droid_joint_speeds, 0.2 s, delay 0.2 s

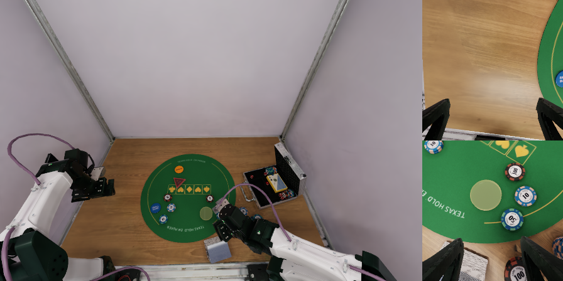R joints 54 56 29 -26 10 16, 175 -109 89, 48 38 -79, 58 -82 -5, 57. L joints 17 83 73 -70 1 7, 267 384 159, 16 3 -99, 17 -99 0, 88. Camera -64 -50 817, 69 -3 -72, -3 -100 1

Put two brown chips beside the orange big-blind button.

[-0.41, -0.50, -0.28, -0.12, -0.28, -0.38, 0.34, 0.00, 0.00, 0.00, 0.00, 0.00, 0.00, 0.00]
